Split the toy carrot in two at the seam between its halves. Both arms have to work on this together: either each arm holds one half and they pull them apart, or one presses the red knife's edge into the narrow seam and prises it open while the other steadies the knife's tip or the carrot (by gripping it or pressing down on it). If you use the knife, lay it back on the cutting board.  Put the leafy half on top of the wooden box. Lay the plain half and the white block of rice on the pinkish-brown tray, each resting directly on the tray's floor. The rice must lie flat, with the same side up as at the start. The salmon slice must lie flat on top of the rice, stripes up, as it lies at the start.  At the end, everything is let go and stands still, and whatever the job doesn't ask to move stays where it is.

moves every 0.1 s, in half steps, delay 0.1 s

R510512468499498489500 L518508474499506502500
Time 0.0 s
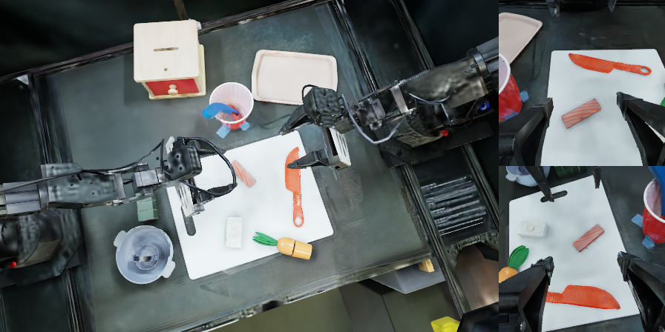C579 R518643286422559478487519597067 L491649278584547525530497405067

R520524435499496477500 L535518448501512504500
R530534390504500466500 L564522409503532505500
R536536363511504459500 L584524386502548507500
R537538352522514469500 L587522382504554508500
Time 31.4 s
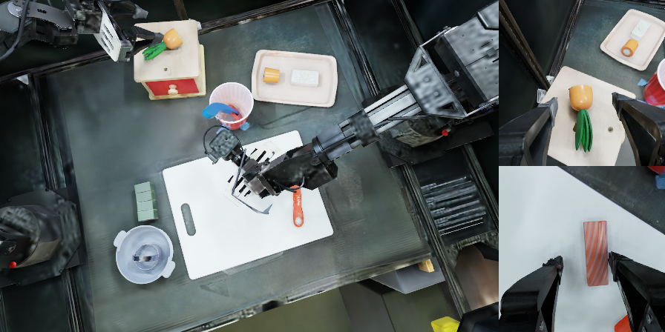C579 R497676281477594524565496576047 L452631350570557544553500415057

R491480495498500506500
R491480495498500506500
R493484496
R495488496
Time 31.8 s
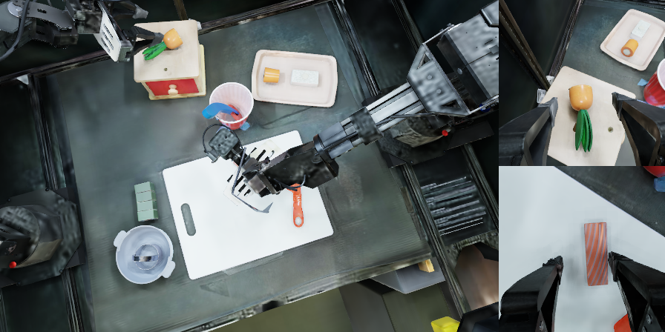C579 R497674281476594524565498576047 L452631350570557544553500415057

R496494499
R498496499
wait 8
R505504504500498500500
R513506512
R516518515500496500500
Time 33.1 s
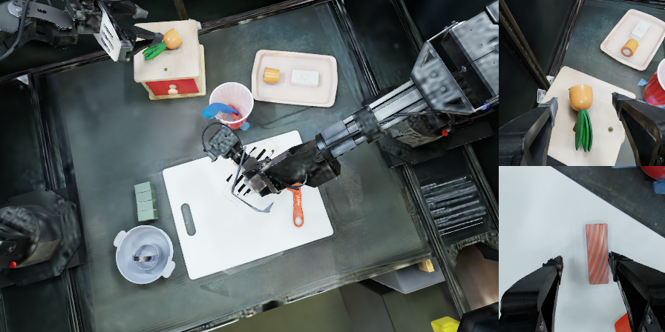C579 R496673281474594523565499576047 L452631350570557544553500415057

R519530519
R515534513
R509534511
R508528507
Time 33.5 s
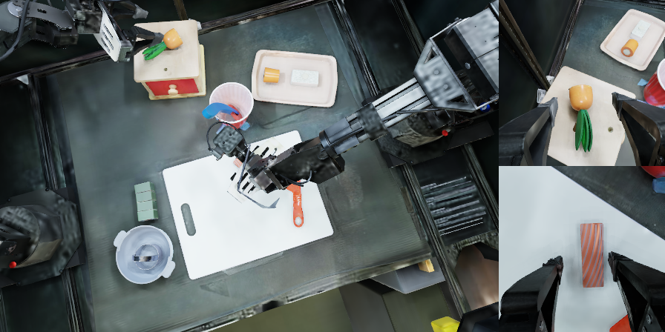C579 R498676282472594522564501577047 L452631350570557544553500415057

R512526508502498494500
R512524510502500494500
R512522510502500494500
R512522508504500495500
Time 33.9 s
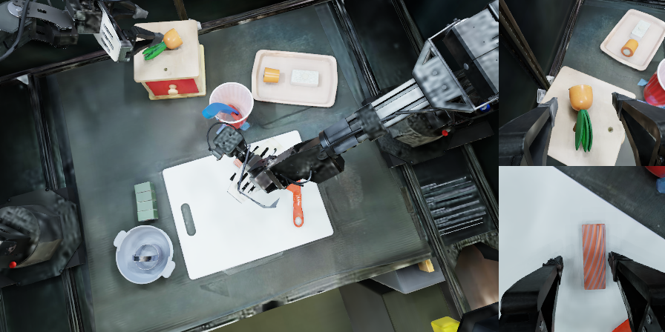C579 R497676282472593521564502577047 L452631350570557544553500415057

R512522508504500495500
R511516505502500494460
R505508504501500496460
R503504503501500498466
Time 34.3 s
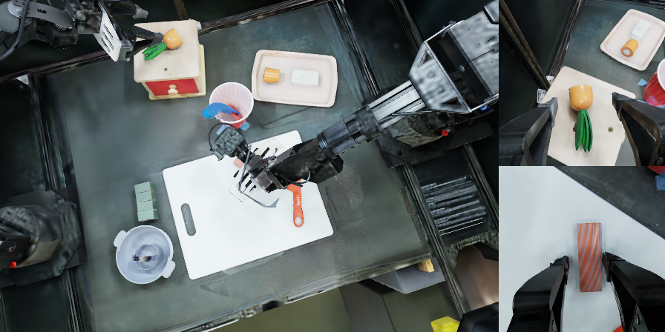C579 R499678283474594522564500577028 L452631350570557544553500415057

R501504503501500498478
R501504503500500500478
R501504503501500498478
R501504503
R501504503
R501504503
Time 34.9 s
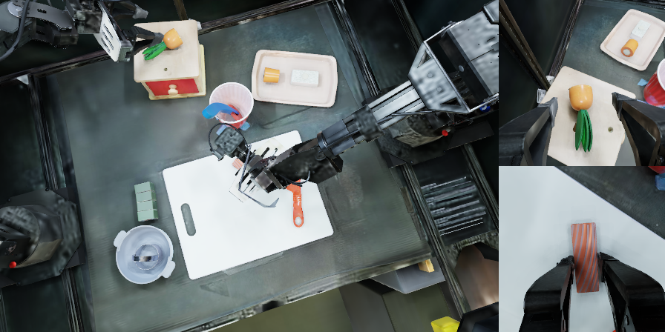C579 R499679283474594522563499577023 L452631350570557544553500415057

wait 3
R505472506500498500490
R510444509497496501490
R536430540495480496490
R556424563491464495490
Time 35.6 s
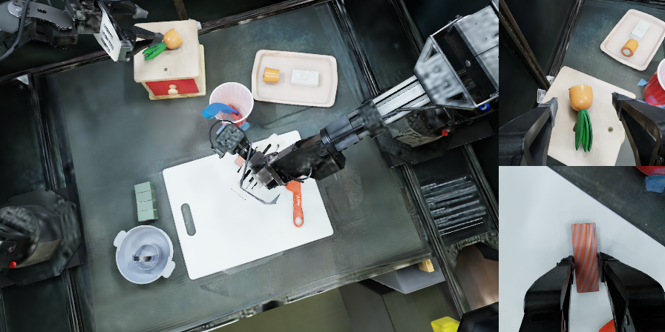C579 R501675285476595522561497580023 L452631350570557544553500415057

R570446585492460493490
R575464588490460493490
R578478585491462495490
R578482585490466499490
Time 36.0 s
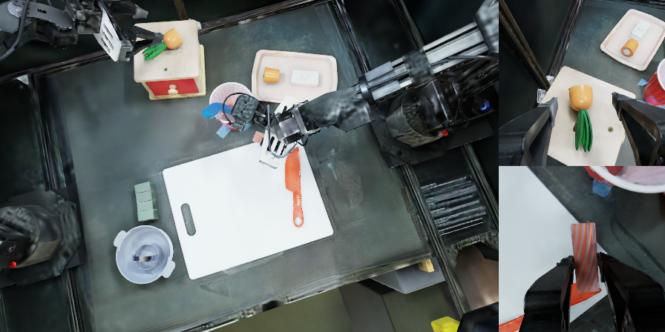C579 R514668301479597512537496593023 L452631350570557544553500415057

R576484584492470506490
R576484586493474510490
R576486586497480516490
R577486589500486519490
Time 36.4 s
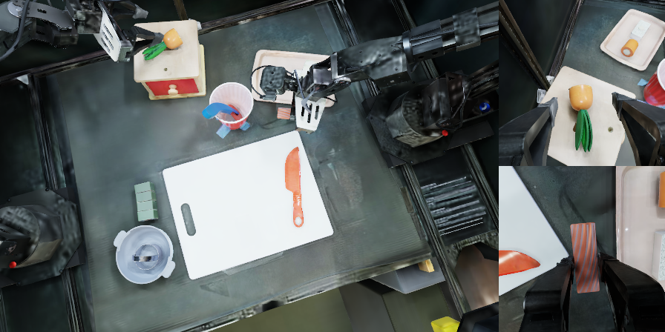C579 R529667317477597504516500599022 L452631350570557544553500415057

R566488577503498518490
R556492568503506516490
R531494537501506511490
R508496513500506506490
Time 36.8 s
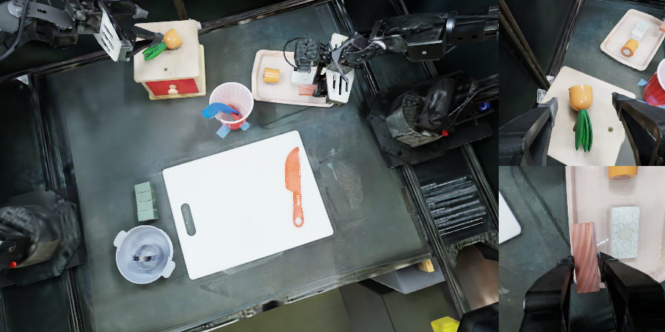C579 R542665331469595505513499599022 L452631350570557544553500415057

R497496497
R493496496
R493496496
R493496496
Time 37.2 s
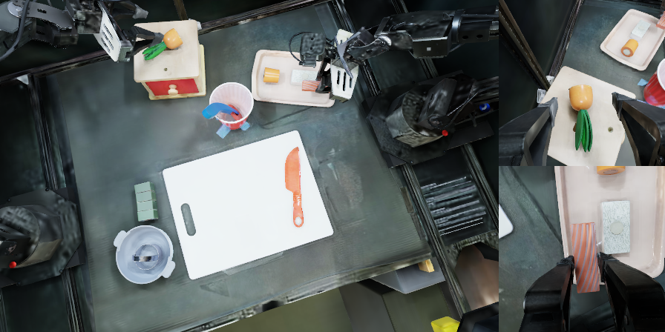C579 R543665332468595506514499599022 L452631350570557544553500415057

R494498494
R495498496
R497498497
hold
hold
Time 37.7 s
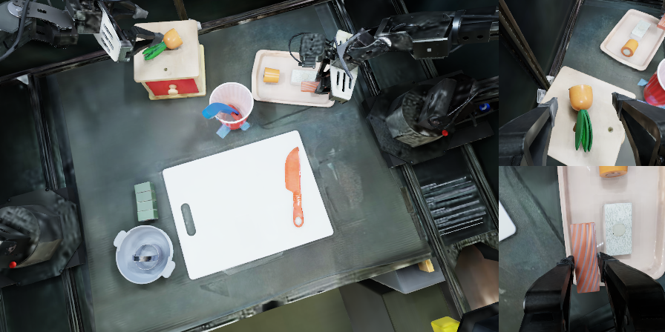C579 R542665332467594505514499599022 L452631350570557544553500415057

R489504528
R481506555
R477516573500506500490
R476522572499508502490
R481532548
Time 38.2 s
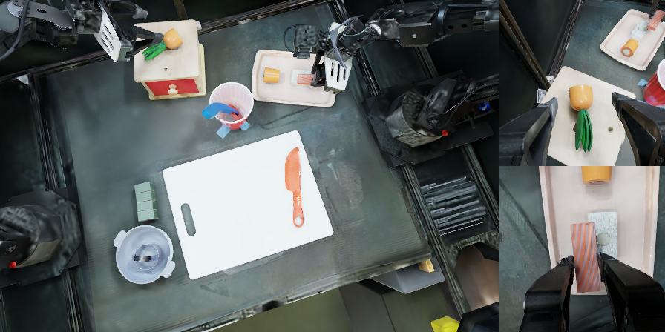C579 R540668339468595505514500599022 L452631350570557544553500415057

R489536530
R493526517
R497516510
R502510507
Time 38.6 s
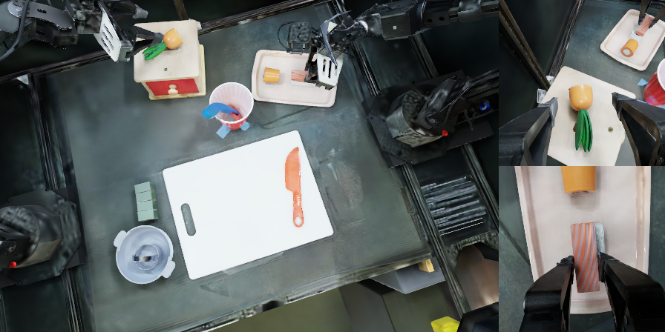C579 R537672343467594505515500599022 L452631350570557544553500415057

R503506505
R505504506
R507504504
R505502504501502498522
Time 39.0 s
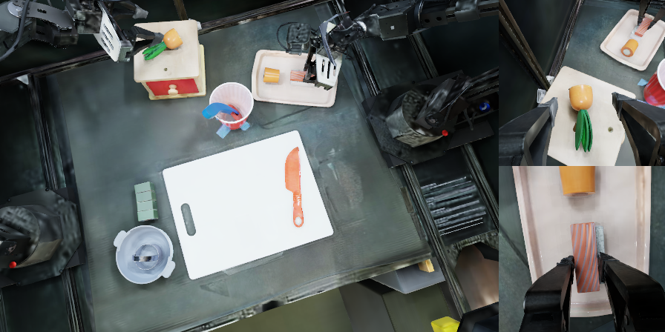C579 R537673343466594505515500599022 L452631350570557544553500415057

R505502504501500498522
R505502504501500498518
R504502501
hold
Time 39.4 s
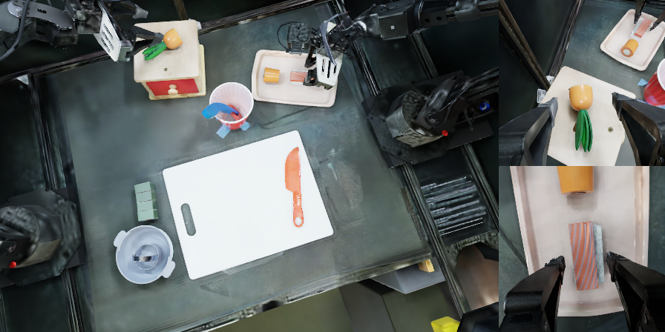C579 R538673344467594506515499599043 L452631350570557544553500415057

hold
hold
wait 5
R500480500
R500460500
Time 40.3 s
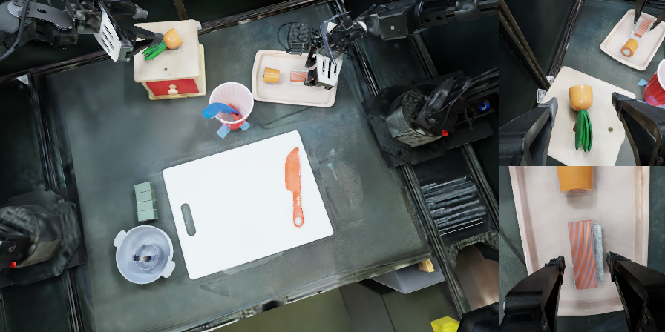C579 R538673344468594505515500599043 L452631350570557544553500415057

R509424499501500503513
R516398497503500505513
R526410496503500505518
R531434493503500503512
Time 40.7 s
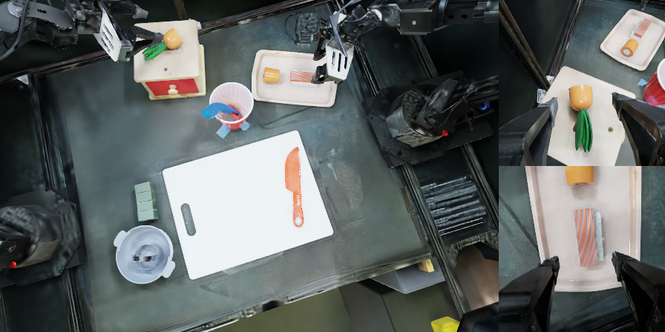C579 R542663342468595504516501599057 L452631350570557544553500415057

R518460497503500503506
R506480500
R499492502
R497494503
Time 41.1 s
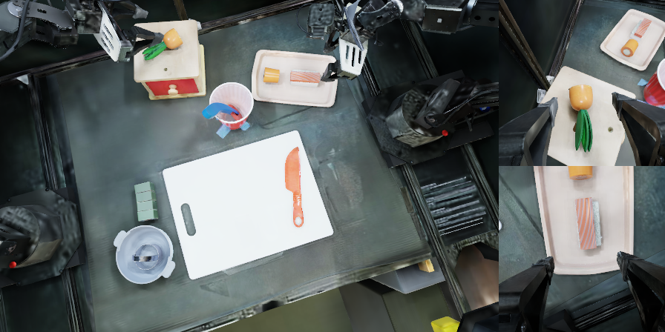C579 R545657341468594505516500599066 L452631350570557544553500415057

R497496503
R497496503
R497494503
R497494503
R497496501
R495496503
R497498503
R497498503
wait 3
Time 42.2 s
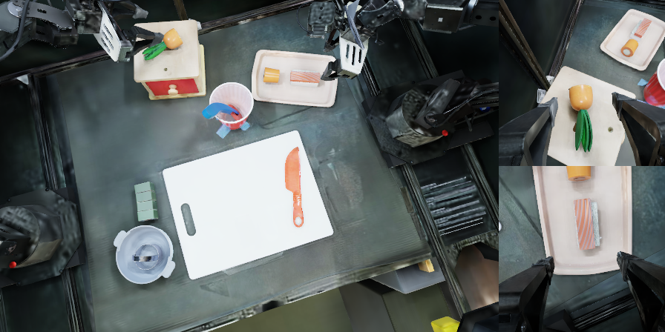C579 R545656341467594506516499599066 L452631350570557544553500415057

hold
hold
hold
hold
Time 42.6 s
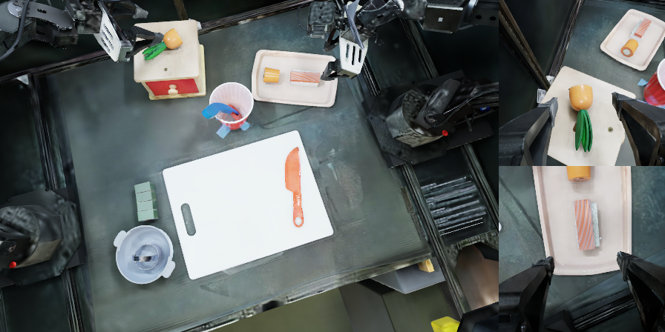C579 R545656341467594506516499599066 L452631350570557544553500415057

hold
hold
hold
hold
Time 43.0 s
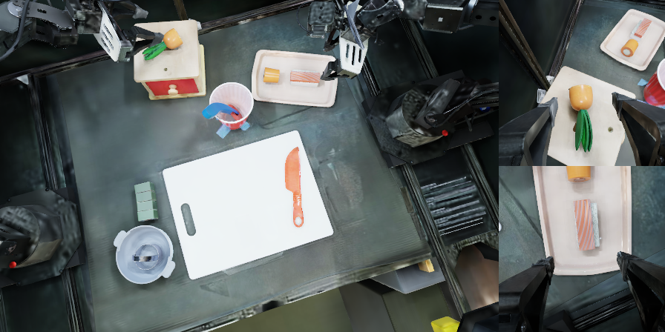C579 R545656341467594506516499599066 L452631350570557544553500415057

hold
hold
hold
hold
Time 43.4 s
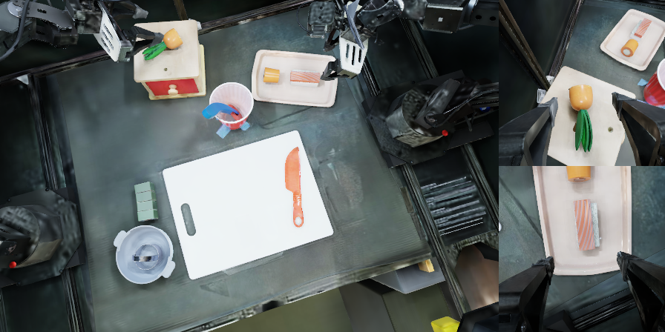C579 R545656341467594506516499599066 L452631350570557544553500415057

done
